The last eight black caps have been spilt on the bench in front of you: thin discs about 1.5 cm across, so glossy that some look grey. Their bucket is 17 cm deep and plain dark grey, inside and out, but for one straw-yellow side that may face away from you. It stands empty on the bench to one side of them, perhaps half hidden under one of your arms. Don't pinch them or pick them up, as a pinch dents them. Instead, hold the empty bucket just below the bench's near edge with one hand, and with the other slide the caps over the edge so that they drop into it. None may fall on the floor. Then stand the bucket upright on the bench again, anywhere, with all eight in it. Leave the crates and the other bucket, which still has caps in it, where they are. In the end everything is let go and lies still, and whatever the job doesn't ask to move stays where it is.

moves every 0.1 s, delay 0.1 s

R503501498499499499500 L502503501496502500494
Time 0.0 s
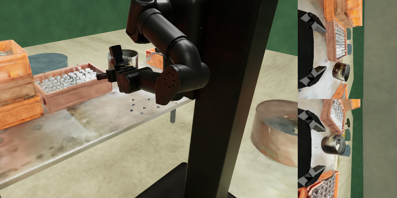C530 R514604594423525559561501579107e620588503 L450606500445527579582499558107e531564392

R506502496499498497500 L505506502493505500495
R512503493498497495494e526485514 L508508503489508500488e466494480
R515504490497496494494e533480518 L510510503486510500490e458495478
R522507486497493491487 L513512506483513500482
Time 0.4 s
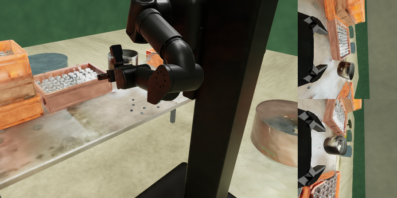C530 R517605592423530556559501581104e625585505 L452610501451537579586504551098e524563388

R528508482495492489490 L513513506481514500486
R533509480494491487484 L513511507481514501480
R534509480494490487489e532461507 L512510508482514501486
R535510480494491487483e530459508 L513510510482515500480
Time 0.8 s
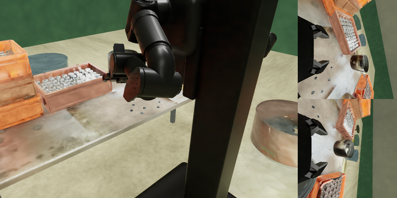C530 R528608585422545544549499587088e636574507 L458617501466560572594515532076e507567385

R535511479495490486488 L512509510483515501486
R533509479495491486484 L511507512483515501480
R532509481494492487490 L512509512483515501486e424540553
R525506485495493490489 L504509510484517504480e417522554
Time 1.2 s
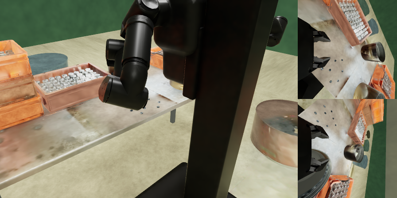C530 R541612577427562530537499593070e645560509 L466625502482580558598516509053e484580394

R514504493498496495494 L499500513491510503486
R511503494499497496500 L498505507486509503491e418492555
R511503493498497496500e507483506 L501510506480512503486e411486572
R510502494498497496500e507482508 L505513506474516502488e409478587
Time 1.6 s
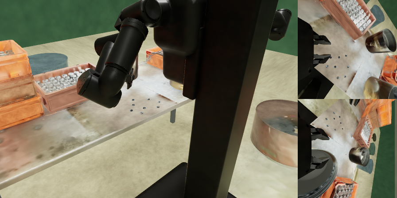C530 R547613573431568523531500595062e648553509 L470628505489586549598517493035e462585410

R505501497499498498500 L502514505470519503481e412471599
R502500499 L498516503467520504486e422465605
L491516502468519506485e438462600
L489515503470517507491e454462593
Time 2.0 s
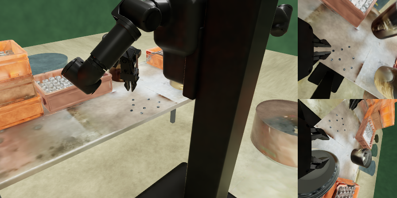C530 R549614572432570520529500596062e650549511 L478632507499595532596509475016e444582429

Re503494507 L488512504477514507489e469466576
Re504493508 L490508507485510506494e482472557
L493503507494505504500
L498500503
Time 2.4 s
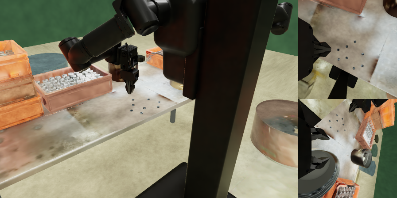C530 R549614572432570520529500596062e650547512 L477637507498600502590503456000e432572456

hold
hold
hold
hold
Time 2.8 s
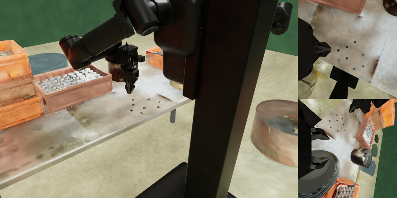C530 R549614572432570520529500596062e650547512 L477638508497600501589503455000e431571458

hold
hold
R501510501500500500491 L499504500500498500500
R502519501500500500491 L498507500500497500500
R503531501500500499484 L495517499500493500500
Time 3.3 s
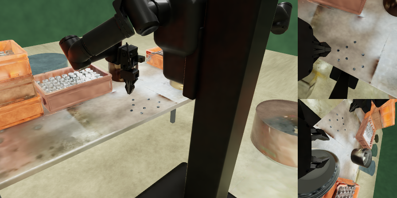C530 R550616572432570521529500596058e650548513 L476638508497600502590504456000e431571457

R502537501500500500488 L492524499500490500500e500501490
R502534500499500500487 L491533496499486499500e499501487
R502528500499500500492 L486536497500484501500
R500514500500500500460 L489535495499485500500
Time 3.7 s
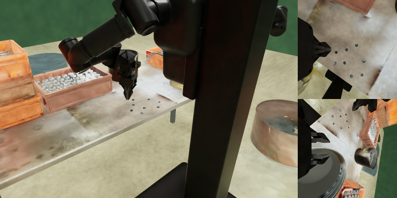C530 R551628573432571521529500596043e650551516 L474647508497600502594504467000e432572454

R499505499500500500461 L493530495499488499500
R499500499500500500473 L494520497499492499500e501501496
R499500499500500500493 L496513497499494500500e498497499
R499500499500500500494e501498504 L495506499
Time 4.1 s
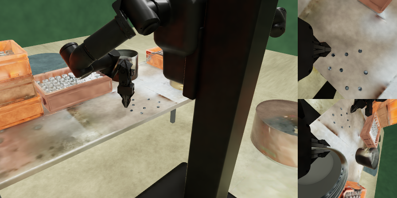C530 R551631573432571521529499596007e650552517 L471659507497600501599503485000e434575449

R499500499500500500494e501498504 L497502499
R500489499499499500494 L497501500
R500479499 L498501499
R499473501 L498501499
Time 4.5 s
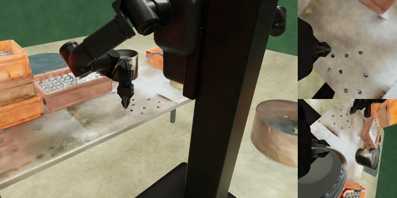C530 R551629573433571520529501596007e650551518 L470660507497600501599504486000e434575450

R500472502
R500482502
R500493502
R499498501
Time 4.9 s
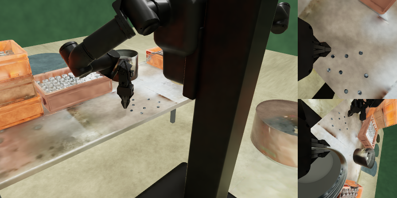C530 R551621573432571520529501596007e651547515 L470660507496600501599504486000e434575450

R499498502
R499498502
R499498501
hold
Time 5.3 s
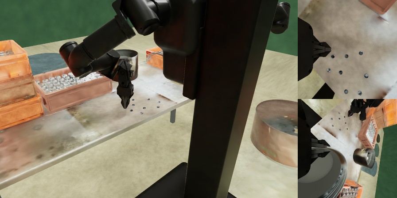C530 R551621573433571520529501596007e651547515 L470660507496600500599504486000e434575449

hold
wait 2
R504500492500498500494
R509500484500496500494
R521502466500493500494 L500501500
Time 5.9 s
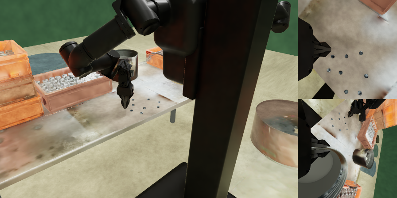C530 R551620572432570520528500596007e651546515 L470660507496600500599504486000e434575449

R530503452499490499494
R539506439497489498494
R541505437497489498494 L501501500
R542505435497489498494 L501502500
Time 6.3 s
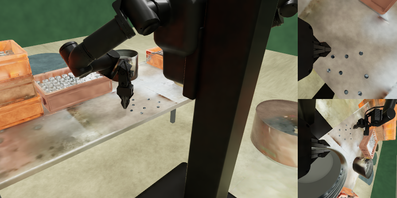C530 R560619557428569511513497599007e651528506 L470660507496600500599504486000e434575449

R541504436498488498494 L501503501e497496504
R540503437498488498494 L501503501e497496504
R540503437497488498494 L498502502
R540502438498488498494e495478504 L499503502
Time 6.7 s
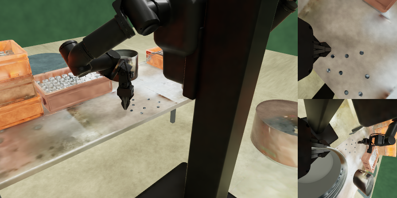C530 R577620529428570496492498600007e646511500 L470661507496600500599504486000e433574450

R539502439499488498494e496483505 L500503501
R534503443498488499495 L501504501
R529505449498489499495 L501504501
R516518462499488499495 L501504500
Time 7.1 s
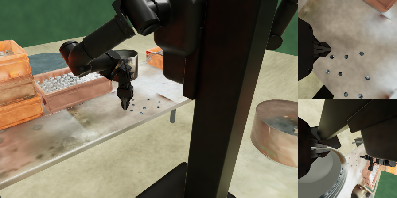C530 R591621506431570482474499596007e645506501 L469663507496600500599504486000e433574450

R504529471499487499495 L501504500
R490544480500484501495e516546509 L501504500
R483553483500481501495e516559513 L501503501
R478560485500479501495 L501503501
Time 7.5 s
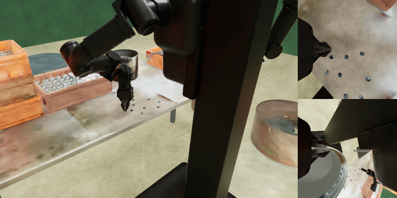C530 R594631495437571470457500590007e647515501 L469664507496600500599504486000e434575450

R476562485500479501495 L501503501
R475564486500479501495 L501502501
R474564486500479502495 L501502501
R474564486500479502495 L501502501
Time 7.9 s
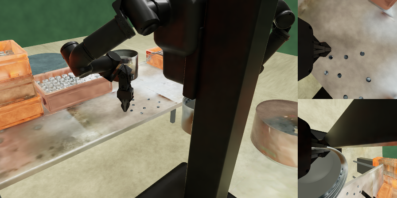C530 R586659487451571450429501570007e649546508 L469665507496600500599504486000e434575451

R475563486500479501495 L501501500
R471553490500481501495 L501501500
R467542493500484501495
R458523500500490502495 L501502501
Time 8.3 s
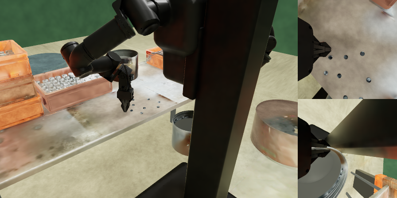C530 R578682482468571438412501547007e639572513 L470665507496600500599504486000e434575451

R452508505500494501495 L501504501
R444497510500496501495 L501504500
R438492512500497501495e475524503 L501504500
R449492510e480519505 L501505500
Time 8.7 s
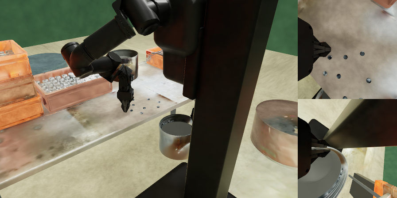C530 R560685484474571435408502538007e630584513 L470666507496600501599504486000e434576451

R465494505 L501506499
R500500500 L500500500
R500500500 L500500500
R502501499 L498498501
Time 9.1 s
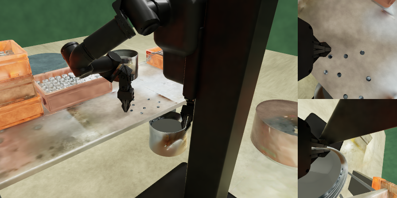C530 R549684487472571435408499538007e625588515 L470665507497600500599503486000e434576451

R495499499 L500497501
R498499498 L500497501
R499499498
R499499498
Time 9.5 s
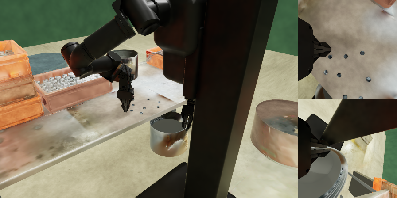C530 R550684487473571435407500538007e625588515 L470665507496600500599504486000e434576451

R496499497 L499500501
R494498496 L499501501501501500500
R493497496 L499502501
R494498497 L500502500
R496499498
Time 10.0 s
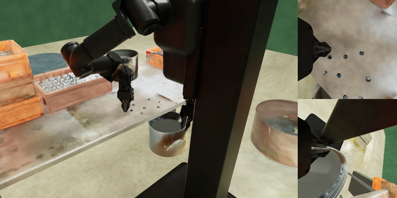C530 R548684486473571435408500538007e624589514 L470666508496600501599504486000e434576451

R498500499
hold
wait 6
L501498501
L502495503
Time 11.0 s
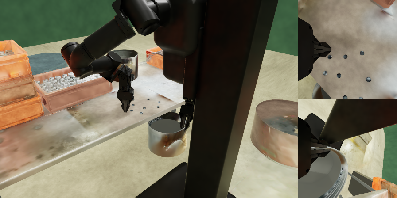C530 R547683486473571435407500538007e624589514 L470666507496600501599504486000e434576451

L504497502
L505499502
L512500499
L519500497
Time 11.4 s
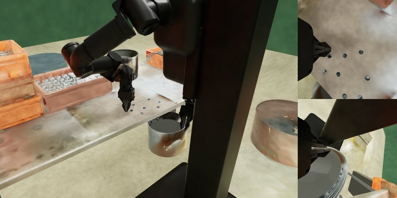C530 R547683486473571435407500538007e624589514 L471665508496600501599504486000e435576451

L529500495
L534500494
L538500493
L537500493
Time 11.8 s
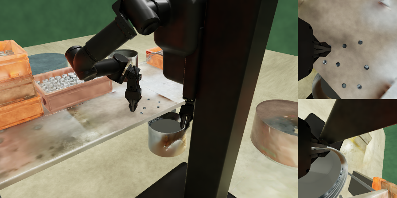C530 R547683486473571435407500538007e624589514 L480665507496600501599505486000e437579452

L537500493
L537500493
L538500493
L538500493
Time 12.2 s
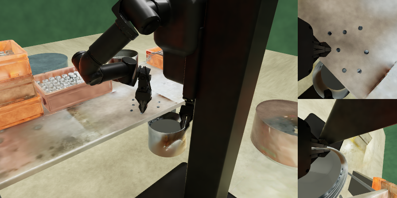C530 R547683486473571435407500538007e624589514 L495665505495600501599505486000e443585454

L538500492
L538499492
L531499494e508505512
L524499495e503500513
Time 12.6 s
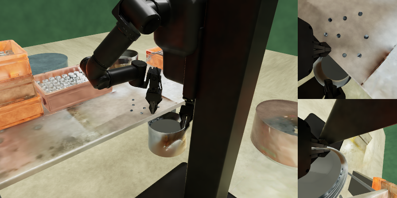C530 R547683486473571435407500538007e624589514 L507665503495600501599505486000e449590455

L509491499
L501484500
L496487511500506500500
L493493522500512500500e490483537
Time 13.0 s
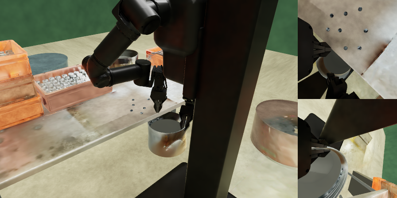C530 R547683486473571435407500538007e624589514 L514662502497600501599503485000e449590459

L491493541501522500500e492473561
L485491554502530502500
L486491550502525503500
L490493538502518502500
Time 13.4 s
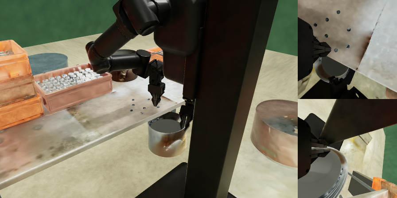C530 R547683486473571435407500538007e624589514 L511659516499600501589502454000e447581479

L495497519501509501500
L497497509
L499499502
hold
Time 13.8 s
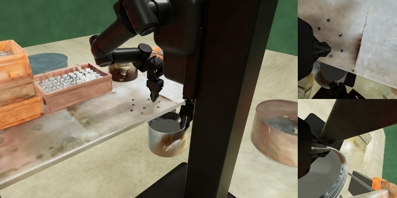C530 R547683486473571435407500538007e624589514 L509658523498600502583503444000e449578487

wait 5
L499506499
L499512499
L500515498
L501516498
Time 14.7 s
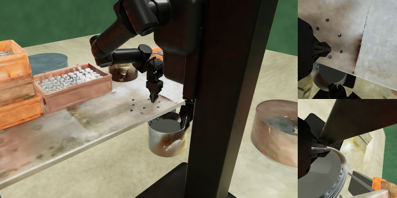C530 R547683486473571435407500538007e624589514 L508661524497600503583504444000e450578487

L502512498
L502508498
L501505498
L501504498
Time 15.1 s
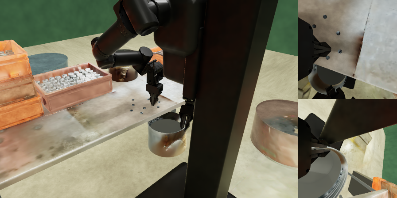C530 R547683486473571435407500538007e624589514 L508665523497600502583504444000e451580487

L501504498e499497502
L501504499e499497503
L499502501
hold
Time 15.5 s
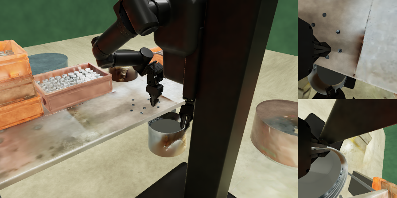C530 R547683486473571435407500538007e624589514 L509666523497600502583503444000e451579487

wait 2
L500499500
L501497499
L503498497
L506500496
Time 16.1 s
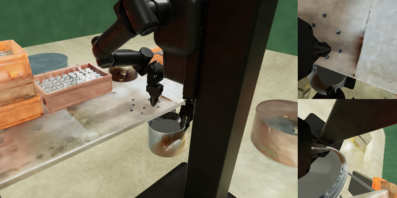C530 R547683486473571435407500538007e624589514 L509666523497600502583504444000e451579487

L511501492
L517500488
L522500484
L525500482
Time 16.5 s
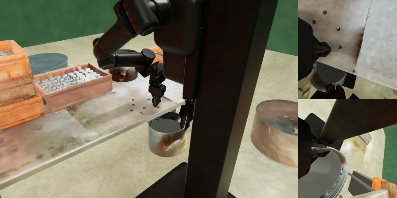C530 R547683486473571435407500538007e624589514 L512666521496600503583504444000e452581487

L526500481
L527500481
L523500484e511512493
L520499486e510510494
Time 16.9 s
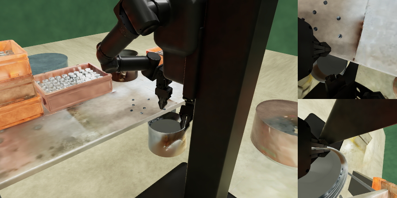C530 R547683486473571435407500538007e624589514 L521666514496600503583505444000e456585486

L511492492
L504484497
L487488500500497499500
L474494501501494500500
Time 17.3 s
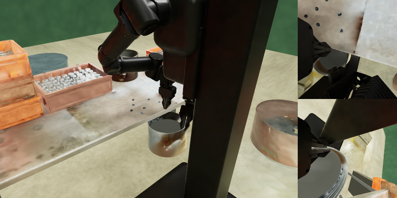C530 R547683486473571435407500538007e624589514 L525662511497600502583503444000e456586484

L450497499501488500500e462483477
L436496497500485500500e454477467
L423496498500483502500
L425495498500483501500
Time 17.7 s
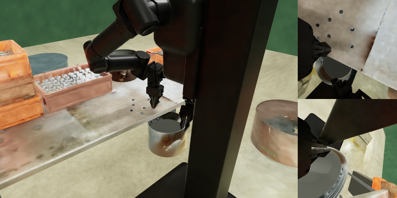C530 R547683486473571435407500538007e624589514 L509661510498600501590503456000e445581476

L426495497501483500500
L426495497501483501500
L441495497500487501500
L456496498500490501500
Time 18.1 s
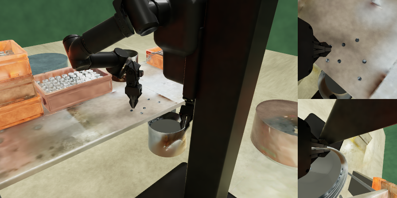C530 R547683486473571435407500538007e624589514 L478660508498600501598502480000e431571459

L478497500500495501500
L491499500
hold
hold
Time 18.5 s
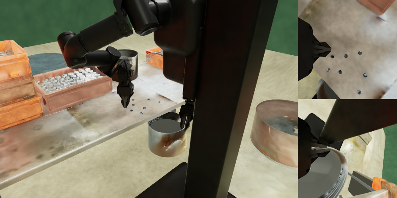C530 R547683486473571435407500538007e624589514 L470659508496600501599504486000e429567454

hold
L500507500
L500514499
L502516498
L504515497
L506510498
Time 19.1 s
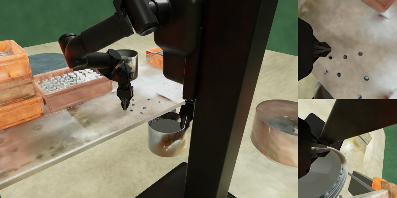C530 R547683486473571435407500538007e624589514 L469663508496600501599504486000e430569455

L508506497
L513503497
L519501496
L529500494
